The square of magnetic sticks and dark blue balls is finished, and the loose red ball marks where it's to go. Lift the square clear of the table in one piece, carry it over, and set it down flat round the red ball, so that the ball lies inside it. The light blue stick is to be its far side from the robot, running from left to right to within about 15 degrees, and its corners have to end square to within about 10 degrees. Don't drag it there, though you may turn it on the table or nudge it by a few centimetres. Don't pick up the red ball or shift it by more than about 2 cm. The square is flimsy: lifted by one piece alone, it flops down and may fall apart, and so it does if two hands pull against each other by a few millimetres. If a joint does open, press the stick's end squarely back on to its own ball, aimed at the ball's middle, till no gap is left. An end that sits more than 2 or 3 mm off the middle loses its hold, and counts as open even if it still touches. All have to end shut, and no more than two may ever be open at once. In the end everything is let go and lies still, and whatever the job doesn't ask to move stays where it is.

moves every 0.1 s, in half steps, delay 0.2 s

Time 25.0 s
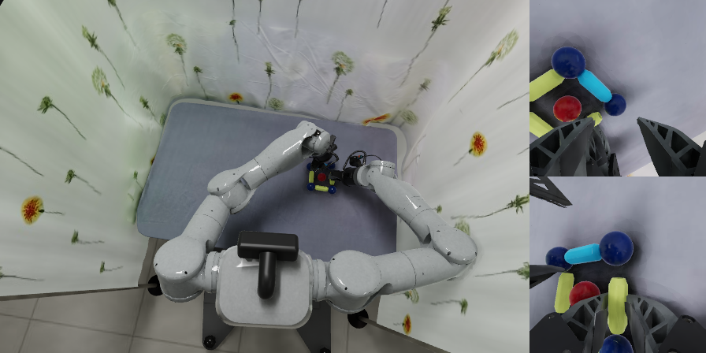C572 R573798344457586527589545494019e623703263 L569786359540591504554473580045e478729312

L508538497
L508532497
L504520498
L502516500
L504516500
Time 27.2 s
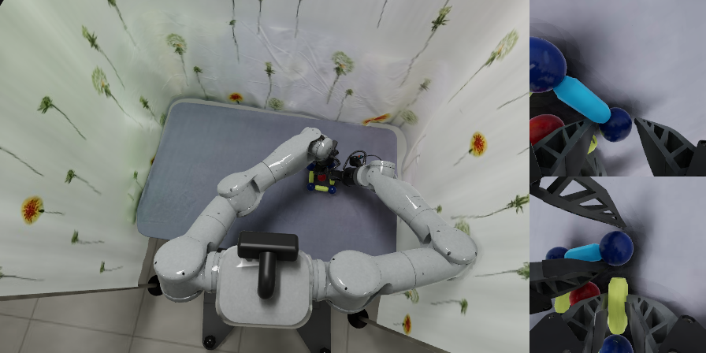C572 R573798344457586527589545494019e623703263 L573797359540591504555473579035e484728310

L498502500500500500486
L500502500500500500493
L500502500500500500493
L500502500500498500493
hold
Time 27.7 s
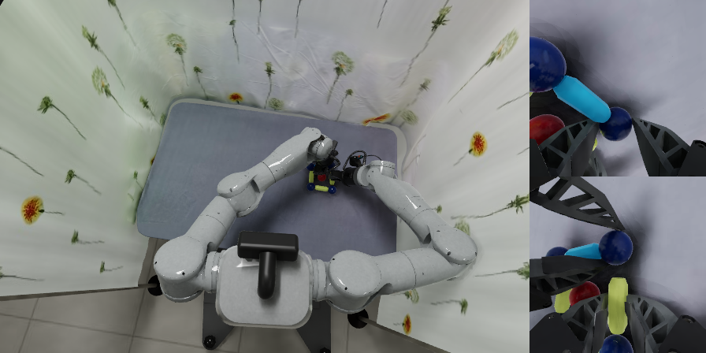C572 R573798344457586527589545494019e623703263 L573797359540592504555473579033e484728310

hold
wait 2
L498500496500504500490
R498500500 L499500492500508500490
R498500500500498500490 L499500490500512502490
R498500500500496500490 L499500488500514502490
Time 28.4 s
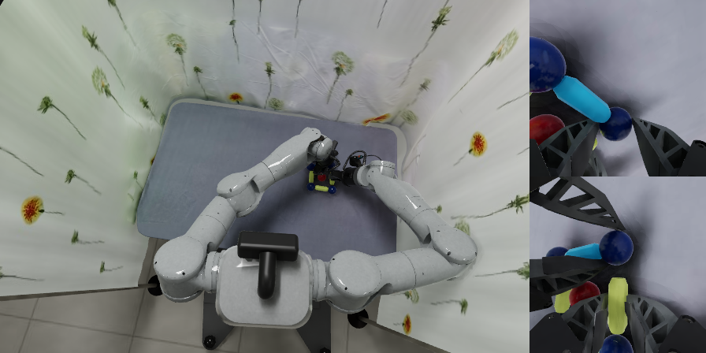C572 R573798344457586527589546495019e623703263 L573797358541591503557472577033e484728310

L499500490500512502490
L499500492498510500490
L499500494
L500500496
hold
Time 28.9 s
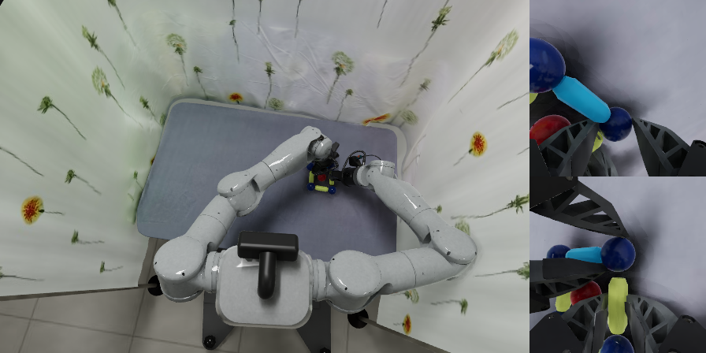C572 R572798344457586526589546495019e623704263 L573797357541591499563473573033e484727310

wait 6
R498498500 L500500496500502500490
L499500494500506500490
L501500494500508500490
L500500496500508500490
L500500496
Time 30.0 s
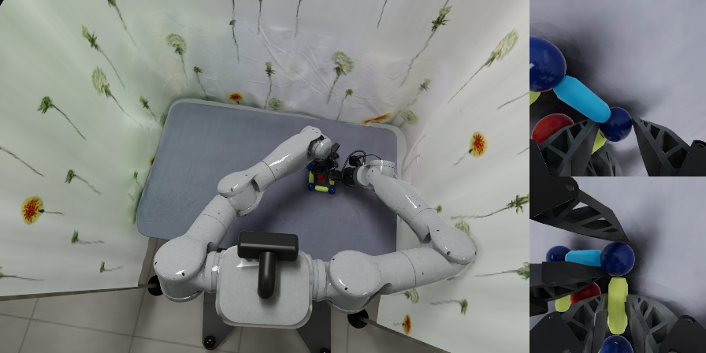C572 R572798344457586526589545496019e623704263 L573797355540591498565473571033e484727310

L500500496502504500490
hold
hold
hold
hold
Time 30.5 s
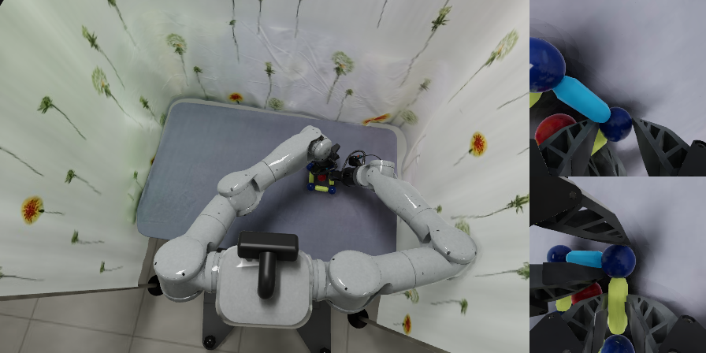C572 R572798344457586526589546496019e623704263 L573797355540592497567473569033e484727310

L500500498500502500514
L500500498500502500510
L500500500500500500506
L502498504
L502498504
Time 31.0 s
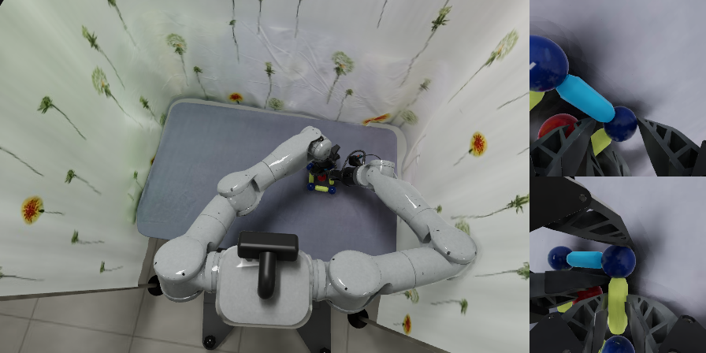C572 R572798344457586526589546496019e623703263 L573798354540592496568473568043e484727310

L502498504
L496486504
L492476503
L482462502
L474454500
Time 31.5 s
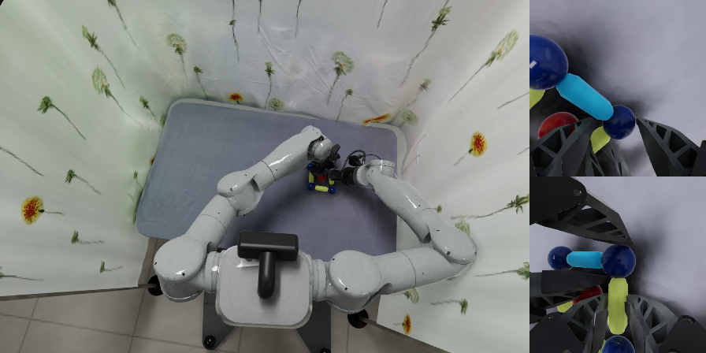C572 R572798344457586526589546496019e623703263 L572795354540592497568473568043e481727311

L469462495508508501500
L469472489514518505500
L470488483521524508500
L470494483523528508500
L470496481523530510500e457490516
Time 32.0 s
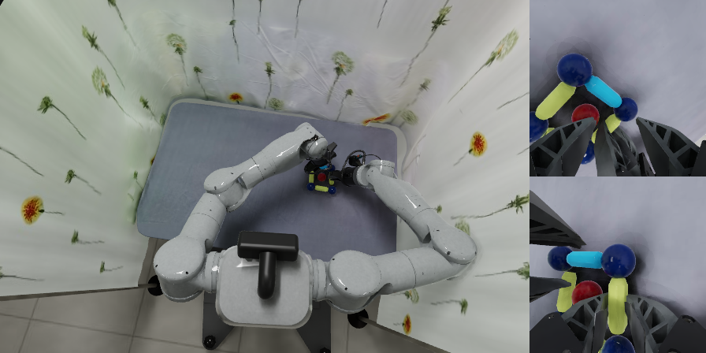C572 R572798344457586526589546496019e623703263 L564788352536593502577469556043e471728314

L470498483525528510500e457484518
L471496487527528510500
L468498485525530510500
L470496483523530510500
L470496483525528510500
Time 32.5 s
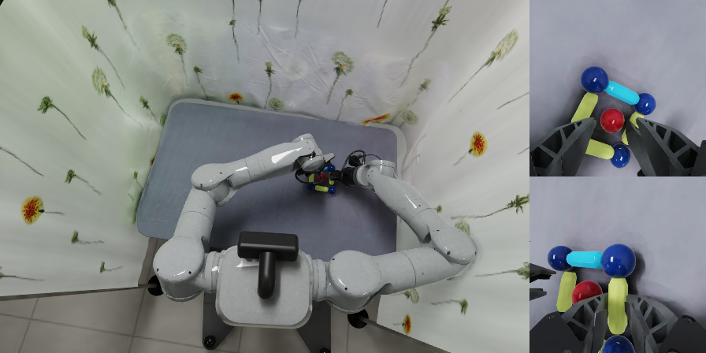C572 R572798344457586526589546496019e623703263 L558787349531594512589466531043e462727317

L470496483525528508500
L470498481523530510500e463474515
L470496483523528510500e467468515
L472496482525528510500
L484498475525530510500
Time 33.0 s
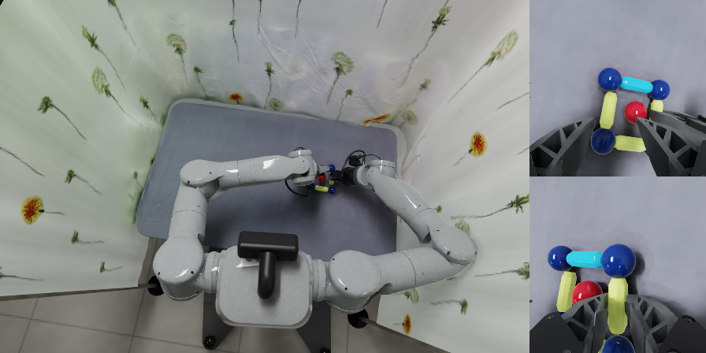C572 R572798344457586526589546496019e623703263 L550786344528593525596470501043e454724319

L495500468525530510500
L509502469525528508500
L518504472523528510500
L524504474523530510500e529474509
L526504478523530510500e531472509
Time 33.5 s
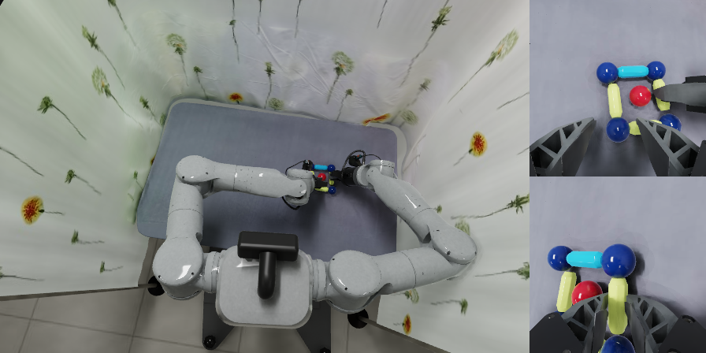C572 R572798344457586526589546496019e623703263 L551786337530587539593482469043e454719321

L524504482525528510500
L526504480525528510500
L524504478523530510500
L524504480523528510500
L526504480525528508500
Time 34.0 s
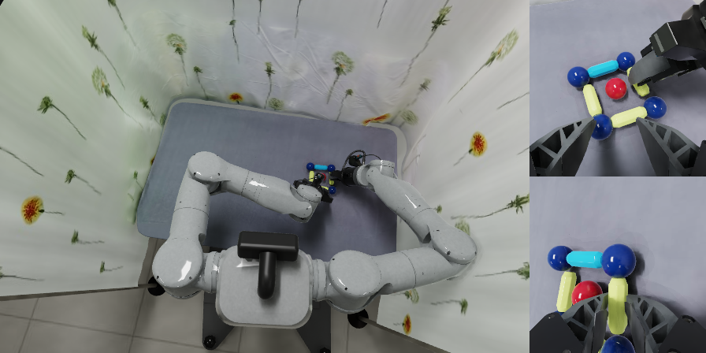C572 R572798344457586526589546496019e623703263 L557787333533581548584497446043e461715322

L526506478525528510500
L522506480523526510500
L519504484519522508500
L513504491515518507500
L508502495508510503500
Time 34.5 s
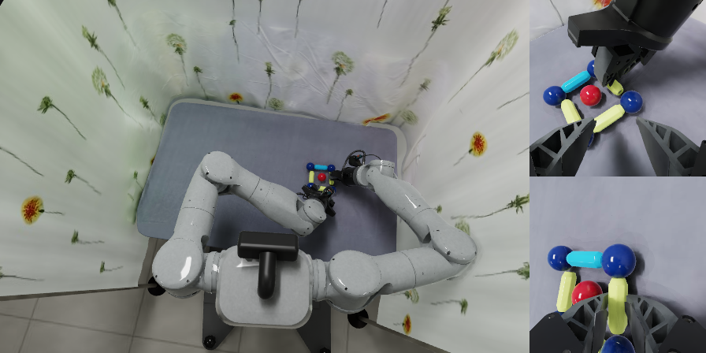C572 R572798344457586526589546496019e623703263 L563787328540574555569515430043e469713322

L506500497508508503500
L510500497508508503500
L510502495508510503500
L508502495508508503500
L508502495508508503500
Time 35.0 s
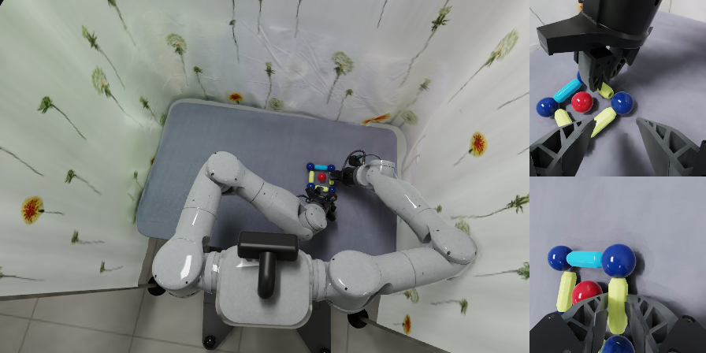C572 R572798344457586526589546496019e623703263 L565788326543571556562522425043e472712321

L510500495508510503500
L504500500506506501500
hold
hold
hold
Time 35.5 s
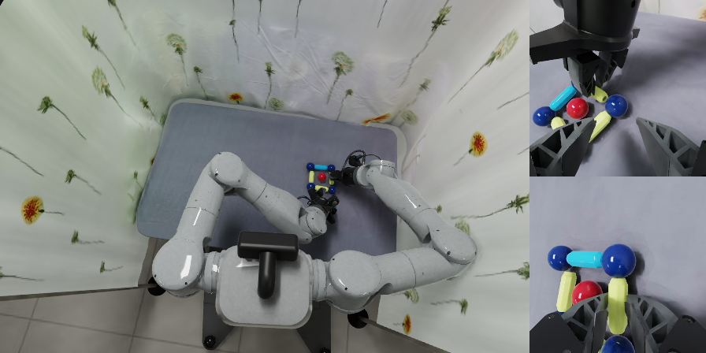C572 R572798344457586526589546496019e623703263 L567788325545569557558527423043e474711321

hold
L507510509
L514522519
L516530525
L516530523
L514526519
L507516509e495522494
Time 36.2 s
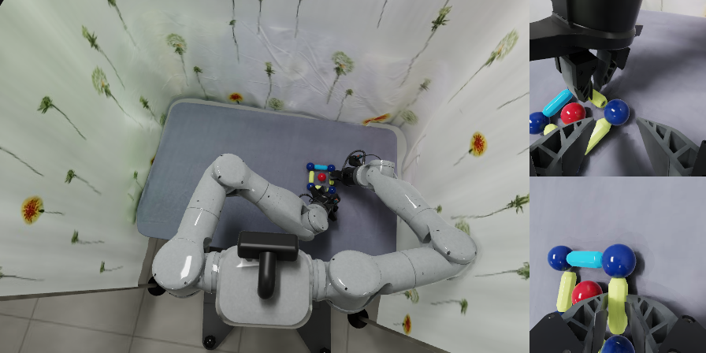C572 R572798344457586526589546496019e623703263 L570792329545568558558527423043e475713320

L505512508e493524495
L507512509
L507512511
L507508509
L505508506
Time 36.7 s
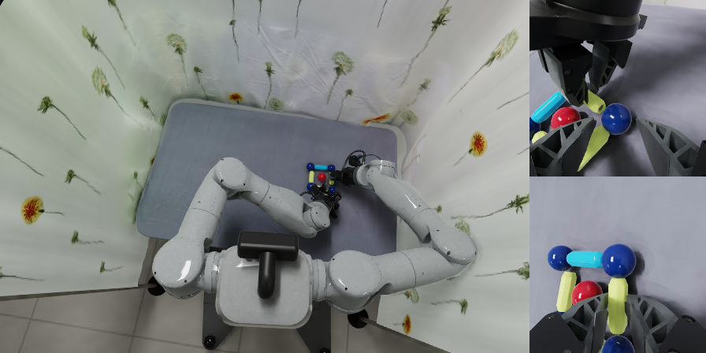C572 R572798344457586526589546496019e623703263 L572796332545568558558527423043e476717318

L505510506
L504510504e495520494
L505510506e493520495
L502508504
L500502504
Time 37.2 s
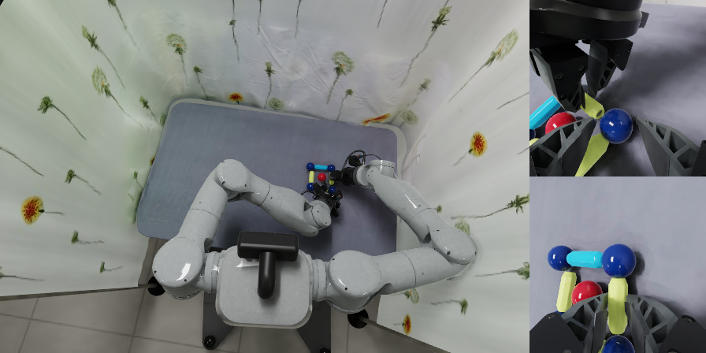C572 R572798344457586526589546496019e623703263 L573798333545568558557528423043e476718318

hold
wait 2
L500500500498500500493
L500500500498500500493
L500500500500500500486
L500500500500500500486
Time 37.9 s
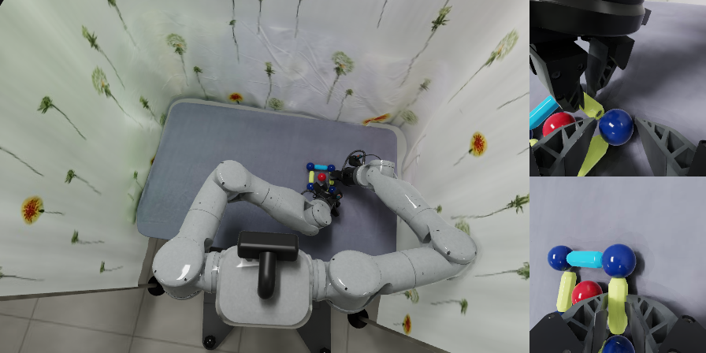C572 R572798344457586526589546496019e623703263 L573798333545569557558527423037e476719317

L500500500500500500486
L500500500500500500493
L500500500500500500493
L500500500500500500493
hold
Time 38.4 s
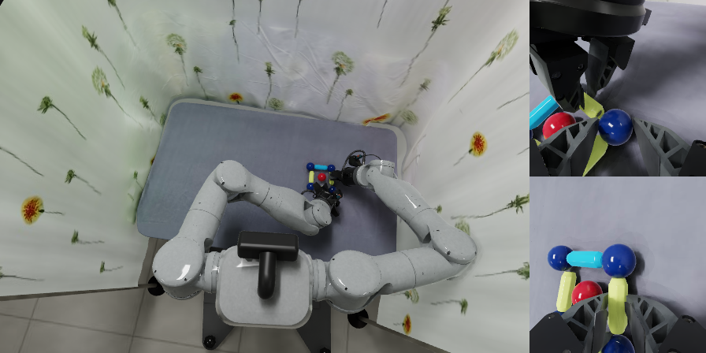C572 R572798344457586526589546496019e623703263 L573798333545569557558527423034e476719317

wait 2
L500500502500498500490
L498500504500496500490
L498500504500494500490
L501500506500492500490
L501500506500492500490
L501500506500492500490e499520492
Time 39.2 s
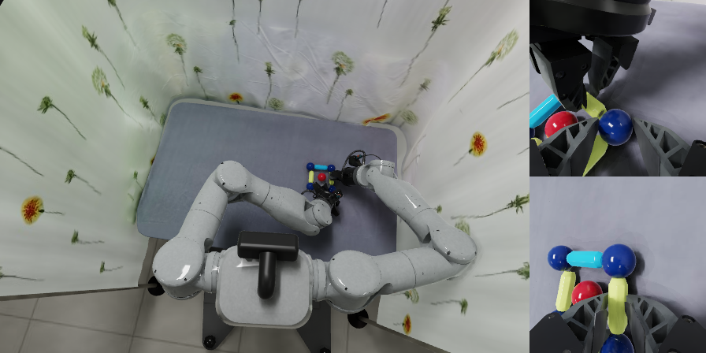C572 R572798344457586526589546496019e623703263 L573798334542569559561527425034e476721317

L501500506500494500490e497522492
L501502506500494500490
L498500504
L498500504
hold
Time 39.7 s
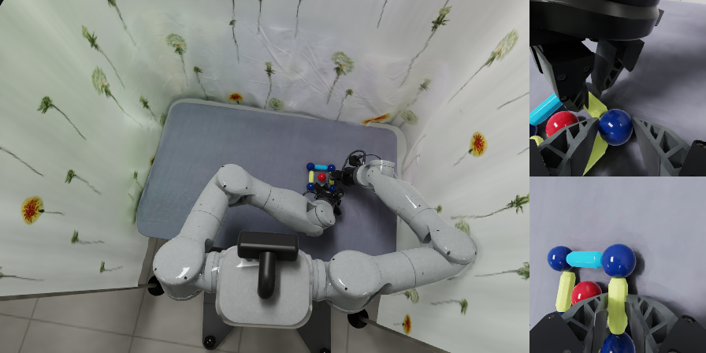C572 R572798344457586526589545496019e623703263 L573798335540569561563527428034e477723315

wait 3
L498500504500496500490
L497500506500494500490
L498500504
hold
hold
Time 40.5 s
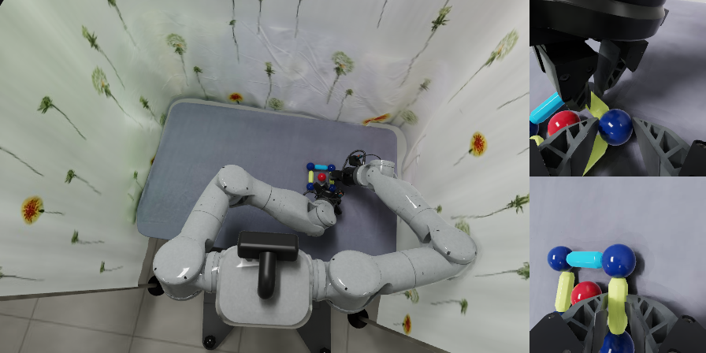C572 R572798344457586526589545496019e623703263 L573798335538569562565527429034e477723315

hold
hold
L498500502500500500514
L498500502500500500510
L500500502500500500506
L504500496
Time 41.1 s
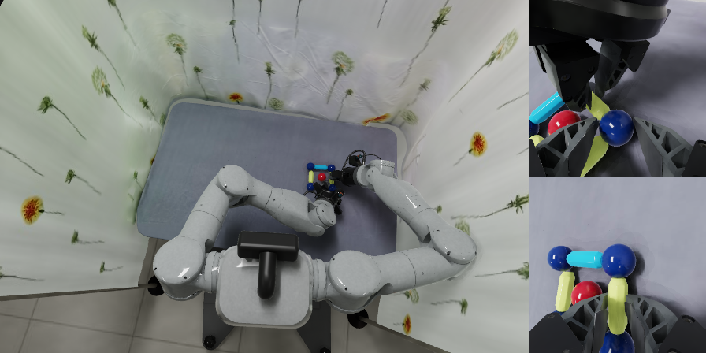C572 R572798344457586526589546496019e623703263 L572798336538569562566528430044e477723315

L502500496
L502500496
L497492490
L493484485
L484474477496498498500
L480468474492494497500
L476470482481488494500
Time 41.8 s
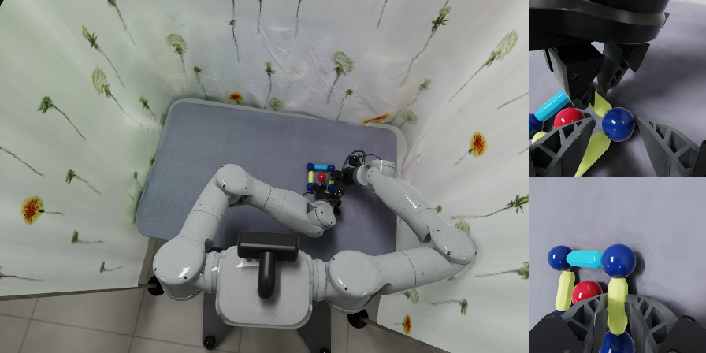C572 R572798344457586526589546496019e623703263 L570795333537570561567526430043e474723316

L475476488471484493500
L472480503469482491493e455510508
L472482507469482491493e452510506
L469488509469480491490
L471488511469480491494
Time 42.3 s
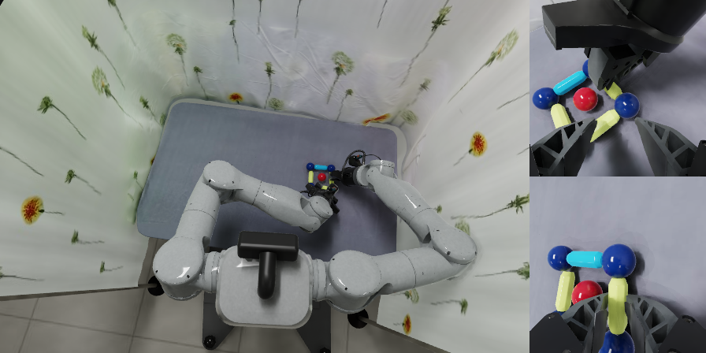C572 R572798344457586526589546496019e623703263 L563790331534580549576507436037e467723318

L471490513469480491500
L473488515471482491500
L473490517469482491500
L474492520469480491500
L474494526469480491500
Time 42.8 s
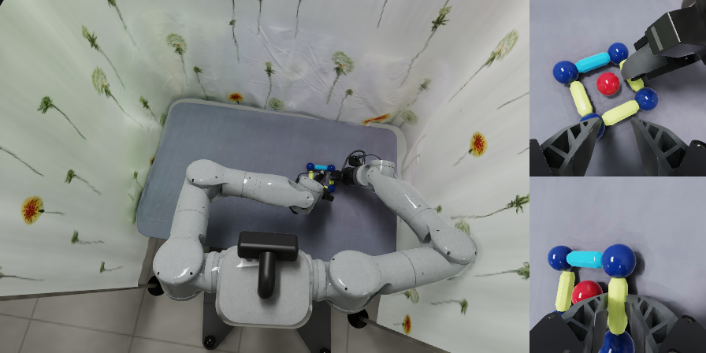C572 R572798344457586526589546496019e623703263 L556788334534590529586483452032e456724319

L476494526469480491500
L479496532471480493500
L483498532471480493500
L490500521482488496500
L490500521484490495500
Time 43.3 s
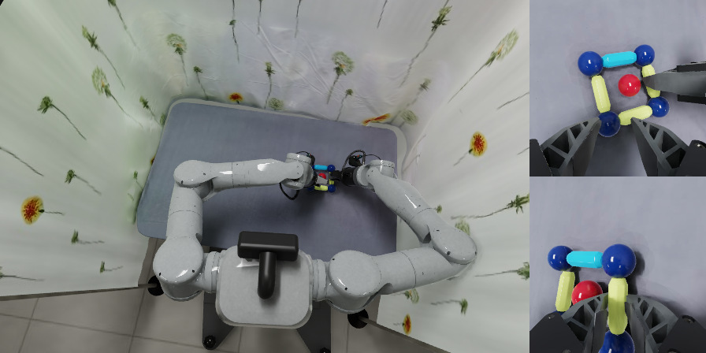C572 R572798344457586526589546496019e623703263 L551787339536592512591468472032e450725319

L492500517481488494500
L486500523482486496500
L493500513490492497500
L495500511492494497500
L495500509490494497500
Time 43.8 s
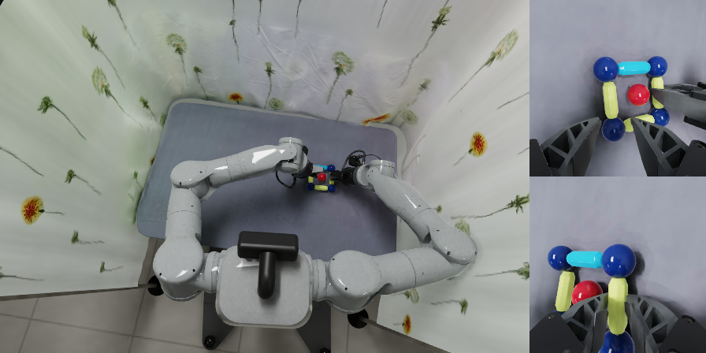C572 R572798344457586526589546496019e623703263 L549787344539592502591461485032e448725318

L493500513490494499500
L493500511492494499500
L495500511492494497500
L495500511490494497500
L495502509492494499500
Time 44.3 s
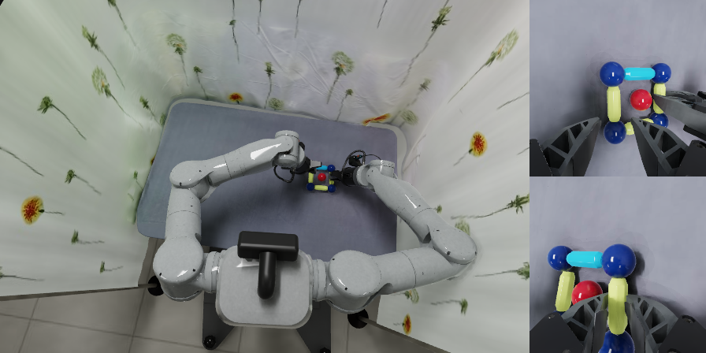C572 R572798344457586526589546496019e623703263 L548787346541591496591459493032e448725318

L496500504
hold
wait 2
L508514497503502506500
L514528497505502512500
L518536494505502512500
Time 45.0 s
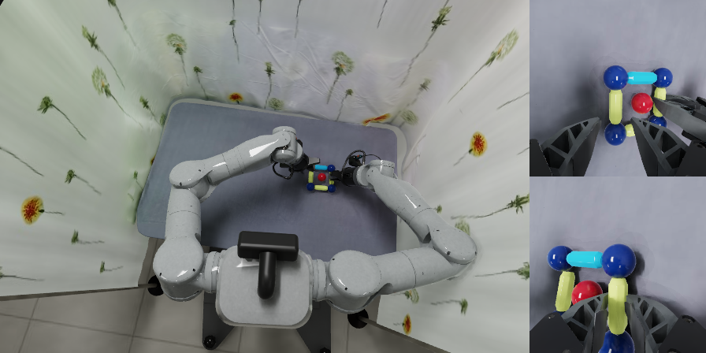C572 R572798344457586526589546496019e623703263 L547787347540591496591459496032e449725318

L512534497503502510500
L510530499503502506500
L506518499
L504516498
L504516498
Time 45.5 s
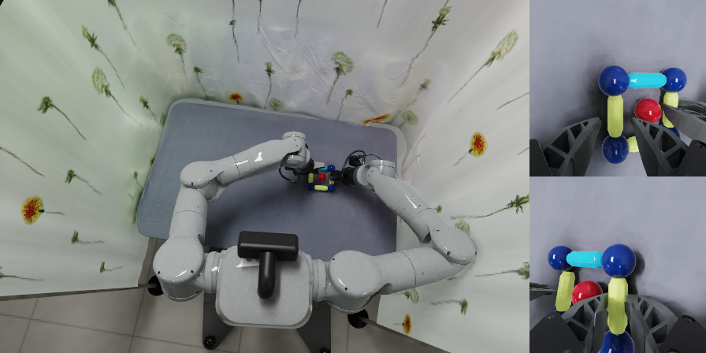C572 R572798344457586526589546496019e623703263 L551794346534594498594466493032e455726318

L504518498
L504514500
L504512500
L504512498
L504514498
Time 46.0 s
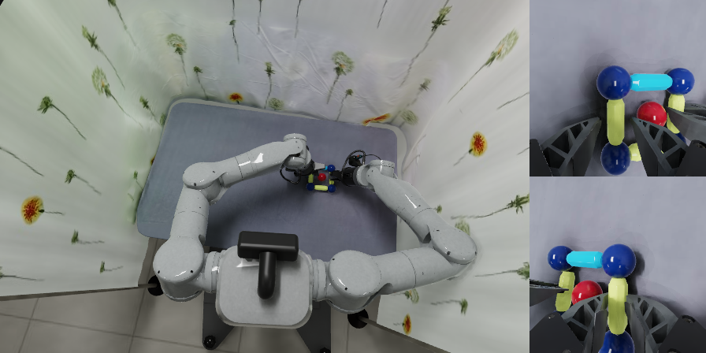C572 R572798344457586526589546496019e623703263 L552797346534594498594466493032e457727318

L502512498
L500508498
L500504500
hold
hold
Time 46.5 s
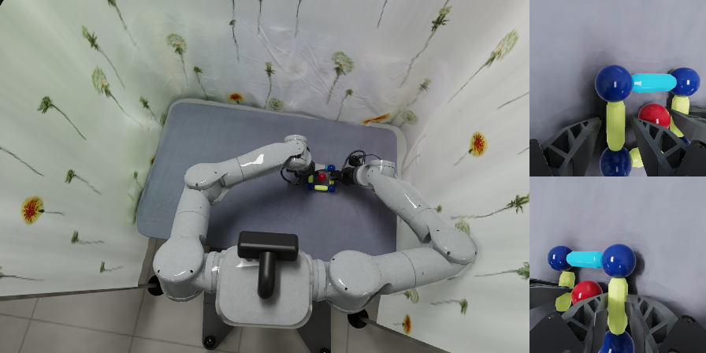C572 R572798344457586526589546496019e623703263 L552799346534594498594466493032e458728317

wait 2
L500500500500500500493
L500500500500500500493
L500500500500500500486
L500500500500500500486
L500500500500500500488
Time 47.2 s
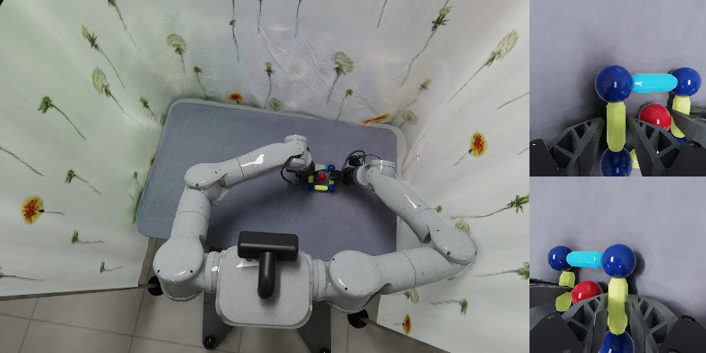C572 R572798344457586526589546496019e623703263 L552799346534594498594466493021e458728317

L500500500500500500489
L500500500500500500493
L500500500500500500493
L500500500500500500493
hold
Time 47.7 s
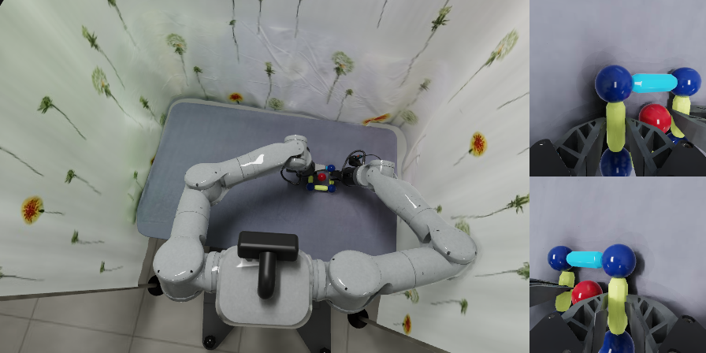C572 R572798344457586526589546496019e623703263 L552799346534594498594466493018e457728317

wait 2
L500500500502498500490
L498498500506496499490
L498498498506496495490
L498496498505496489490
L498496500507496485490
L498496500507496485490
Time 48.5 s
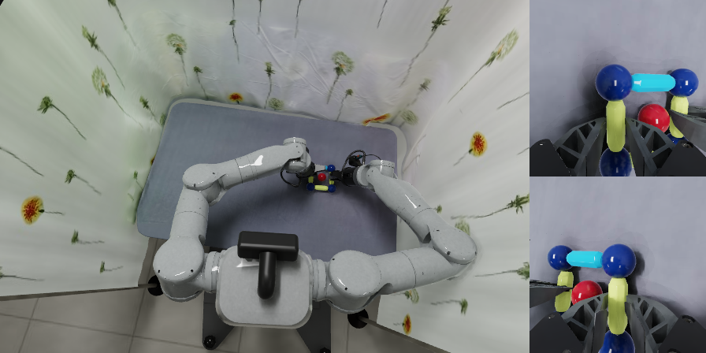C572 R572798344457586526589546496019e623703263 L552799346539592503592461494018e454729316

L498496500505496486490
L498496500503496486490
L498498500503496488490
L498498500503498492490
hold
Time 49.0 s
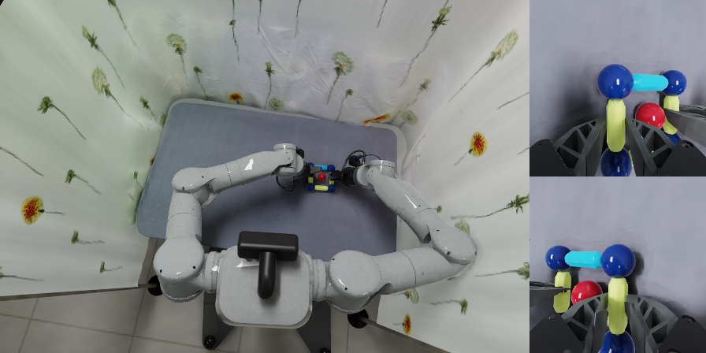C572 R572798344457586526589546496019e623703263 L552798346549587508587451494018e447732315

hold
L498498504
L498498504
hold
hold
hold
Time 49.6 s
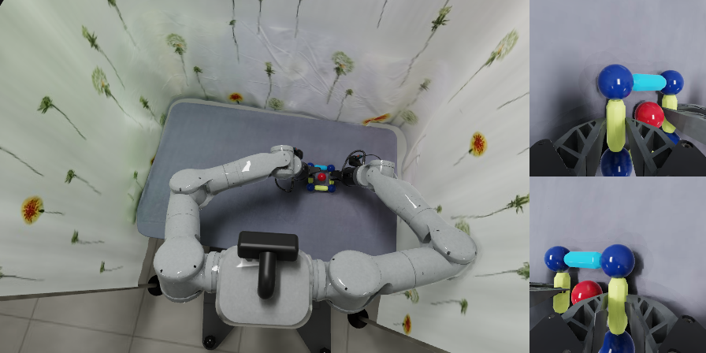C572 R572798344457586526589546496019e623703263 L552798346550586508587450494018e446732314

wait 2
L500502500496502500490
L502502500492502501490
L504502500491502493490
L504502500489504487490
L500504498491502485490
L498504500494500482490
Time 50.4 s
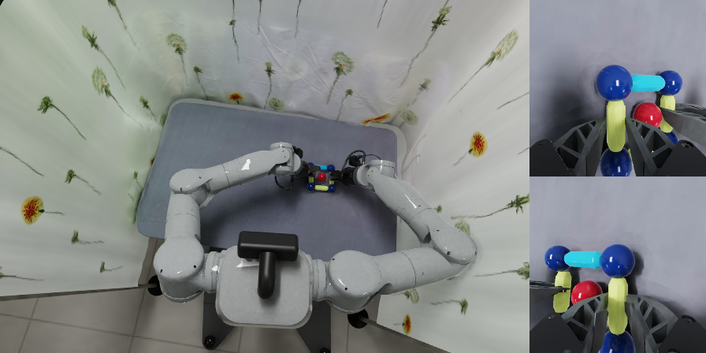C572 R572798344457586526589546496019e623703263 L552798346555583502583445496018e445733314

L498504498497502490490
L498504498
hold
hold
hold
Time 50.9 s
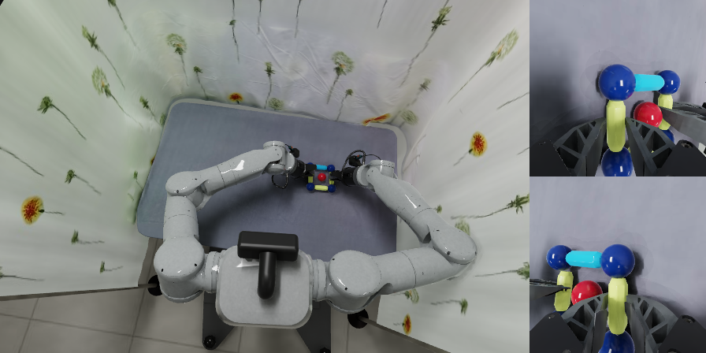C572 R572798344457586526589546496019e623703263 L552799346560580500580440496018e443734313

R500500500500500500514
R500500500500500500507
hold
hold
hold
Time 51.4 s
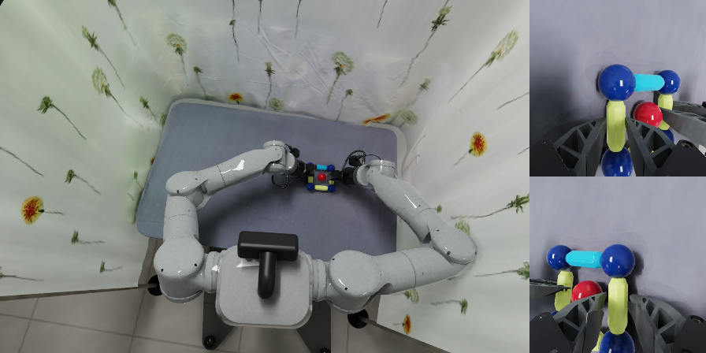C572 R572798344457586526589546496026e623703263 L552799346560580500580440496018e443734313

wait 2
R504490498
R510482495
R514466495498504500500
R515458493494510501500
R504458504488518503500
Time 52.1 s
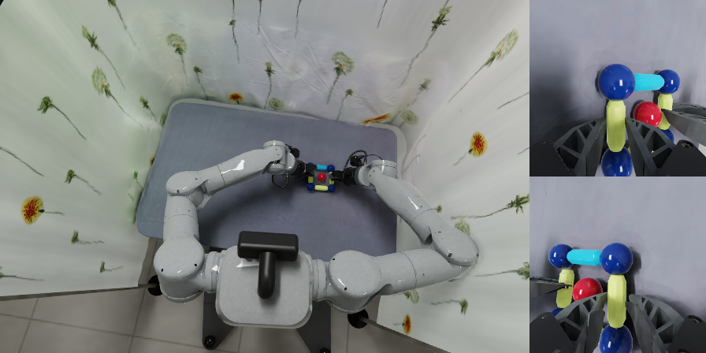C572 R574794343457587525589545493025e623702262 L552799346560580500580440496018e443734313

R493462513484526503500
R480470522482526502518
R472476527482526502518
R471482531482526504511
R473484529482526502500
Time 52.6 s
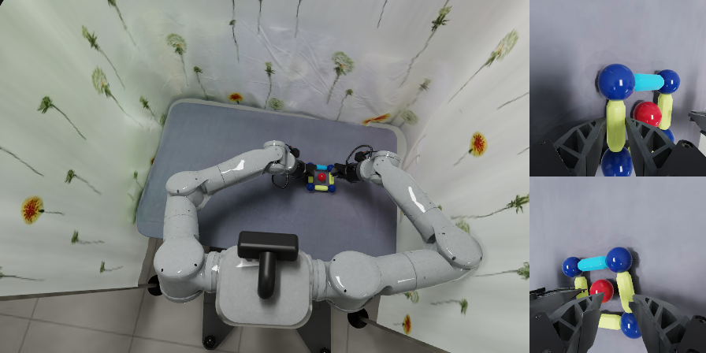C572 R571787346461590520583544465042e623701265 L552799346560580500580440496018e443734313

R470486527482526502500
R466488527482526504500
R468492525480528502500
R466494525480528502500
R466494523484524503500e481526534
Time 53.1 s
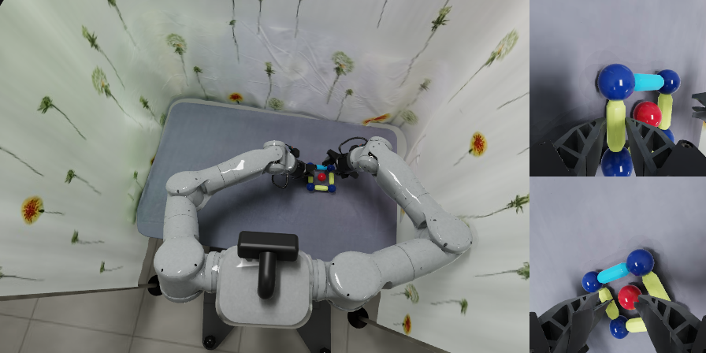C572 R564785351464592513569536437043e619704274 L552799346560580500580440496018e443734313

R474498519486520503500e482536524
R475502510486516503500
R484504503492510501500
R484502503494508503500
R488502503492508503500
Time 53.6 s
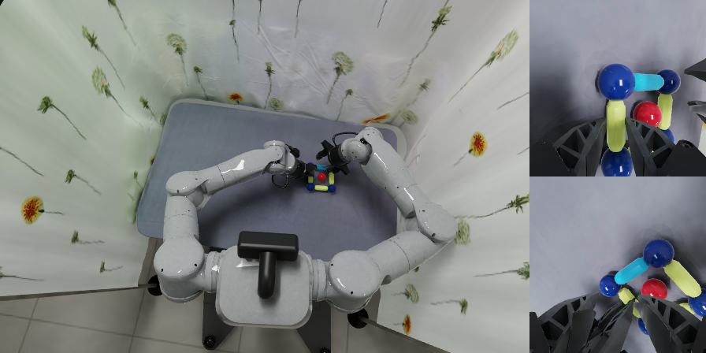C572 R559784355464593509559530425043e615710280 L552799346560580500580440496018e443734313

R486502505494508503500
R488502503494508503500
R488502503494508501500
R486502505494510501500
R490502503494506501500
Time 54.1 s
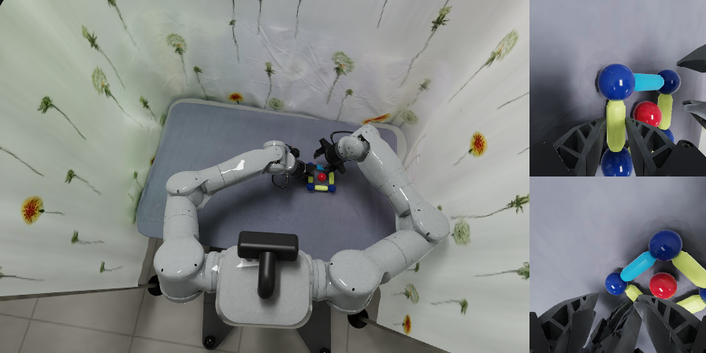C572 R556785356464593507552526419043e613714281 L552799346560580500580440496018e443734313

R494502501e492520501
Re496516496
R498502498
hold
hold
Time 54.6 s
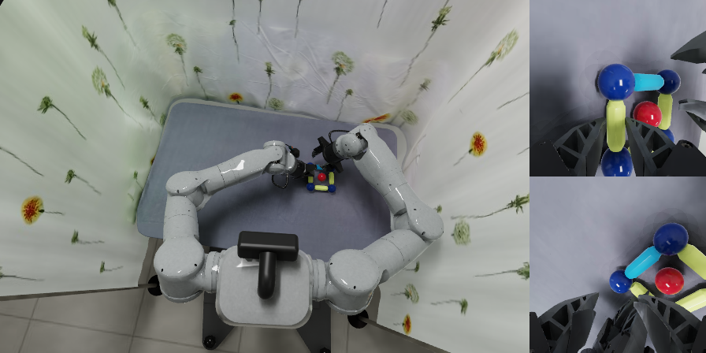C572 R555785357464593506551525418043e611717282 L552799346560580500580440496018e443734313

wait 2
R498516500
R494530501
R488538497
R486538497e484536497
R488532497e484538495
